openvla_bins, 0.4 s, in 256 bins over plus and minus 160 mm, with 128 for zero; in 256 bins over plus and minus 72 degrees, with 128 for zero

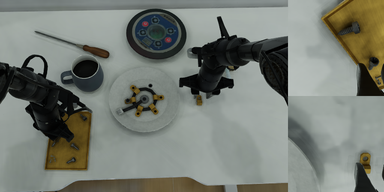R 168 -7 911, -1 41 91, 100 2 0, 30. L -248 105 854, -11 54 84, 82 52 -22, 26. Camera 863, 2 -41 -91

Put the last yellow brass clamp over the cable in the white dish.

128 131 138 128 129 130 79 128 128 128 128 128 128 67
